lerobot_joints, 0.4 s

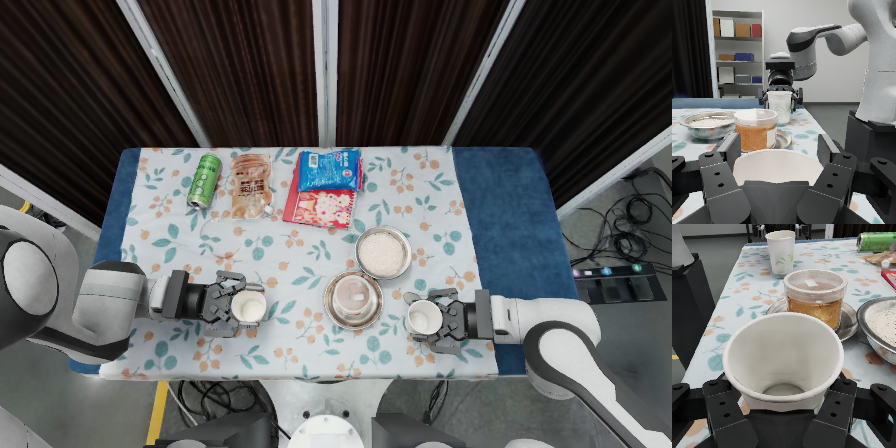R joints 57 -80 -123 -152 -38 130 -145, 308 -224 45, 5 91 -41, 100 -7 -3, 59. L joints 16 33 4 -142 -67 87 131, 325 121 94, -6 -100 -1, -100 6 1, 64. Camera 185 -35 882, 39 -1 -92, 1 -100 2
{"right_j1.pos": 56.6, "right_j2.pos": -79.9, "right_j3.pos": -122.8, "right_j4.pos": -152.3, "right_j5.pos": -37.8, "right_j6.pos": 130.0, "right_j7.pos": -144.9, "right_grip.pos": 70, "left_j1.pos": 15.9, "left_j2.pos": 33.3, "left_j3.pos": 3.9, "left_j4.pos": -141.7, "left_j5.pos": -67.2, "left_j6.pos": 86.8, "left_j7.pos": 131.0, "left_grip.pos": 75}

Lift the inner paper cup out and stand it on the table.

{"right_j1.pos": 56.5, "right_j2.pos": -79.4, "right_j3.pos": -122.6, "right_j4.pos": -152.7, "right_j5.pos": -37.8, "right_j6.pos": 130.0, "right_j7.pos": -144.9, "right_grip.pos": 69, "left_j1.pos": 15.8, "left_j2.pos": 33.0, "left_j3.pos": 4.1, "left_j4.pos": -142.1, "left_j5.pos": -67.3, "left_j6.pos": 86.6, "left_j7.pos": 130.9, "left_grip.pos": 75}
